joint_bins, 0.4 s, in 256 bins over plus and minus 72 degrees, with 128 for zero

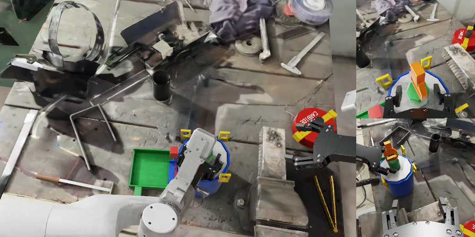R joints 65 56 -41 -98 44 52 63, 466 -114 272, 25 78 -57, 95 -31 0, 71. L joints -93 52 99 -134 -115 8 64, 448 71 180, 82 -26 -52, -31 -95 -1, 57. Camera 169 87 879, 46 7 -89, 16 -99 0

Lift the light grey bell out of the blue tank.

128 128 128 128 128 128 128 255 128 128 128 128 129 128 127 0
